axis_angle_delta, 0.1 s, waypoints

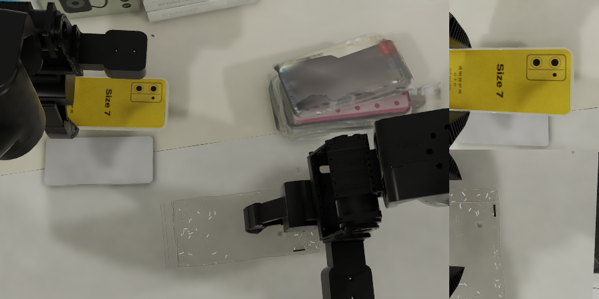R 264 -70 32, 0 18 -98, 4 98 18, 94. L 469 200 59, 0 0 -100, -99 17 0, 74. Camera 156 34 889, 25 -4 -97, -15 -99 0

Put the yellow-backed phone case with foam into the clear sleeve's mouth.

right position: -0.1 0.0 0.1; rotation: -0.09 -0.08 0.99 0.4
left position: -0.5 0.9 0.6; rotation: -0.45 -0.03 0.89 1.1; gripper: 6.0
